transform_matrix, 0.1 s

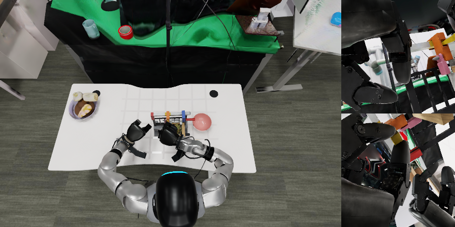R 323 6 203, 79 -7 -61, 10 100 1, 10, tips -8 80 125, 2 99 124, -44 50 62. L 358 116 154, 60 -41 -68, -11 81 -58, 15, tips -14 -76 124, -12 -100 123, -52 -47 58. Camera 1 3 1077, 42 -2 -91, -8 -100 -2
right matrix: -0.603 0.096 0.792 0.323 0.067 0.995 -0.069 0.006 -0.795 0.011 -0.607 0.203; gripper: 0.010; thumb: -0.008 0.080 0.125; index: 0.002 0.099 0.124; middle: -0.044 0.050 0.062
left matrix: -0.790 -0.111 0.602 0.358 -0.427 0.806 -0.411 0.116 -0.440 -0.582 -0.684 0.154; gripper: 0.015; thumb: -0.014 -0.076 0.124; index: -0.012 -0.100 0.123; middle: -0.052 -0.047 0.058

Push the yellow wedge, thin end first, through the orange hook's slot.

right matrix: -0.602 0.096 0.792 0.335 0.075 0.995 -0.063 0.005 -0.795 0.021 -0.607 0.204; gripper: 0.000; index: 0.002 0.100 0.124
left matrix: -0.790 -0.112 0.603 0.359 -0.427 0.806 -0.409 0.117 -0.440 -0.581 -0.685 0.154; gripper: 0.021
